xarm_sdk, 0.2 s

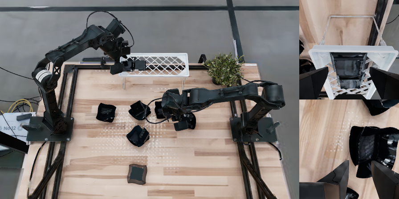R 60 -89 96, 15 33 -93, 95 23 23, 26. L 287 130 171, 1 -43 -90, 100 2 1, 70. Camera -303 10 1049, 41 0 -91, 0 -100 0
right.set_servo_cartesian([59.6, -89.4, 96.0, 166.0, -16.1, 107.4])
right.set_gripper_position(277)
left.set_servo_cartesian([287.0, 130.1, 171.2, 179.7, 25.5, 91.2])
left.set_gripper_position(745)

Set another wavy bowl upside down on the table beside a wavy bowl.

right.set_servo_cartesian([64.5, -79.9, 67.5, 166.3, -16.2, 107.0])
right.set_gripper_position(273)
left.set_servo_cartesian([286.2, 136.8, 197.9, 179.7, 25.5, 91.3])
left.set_gripper_position(746)
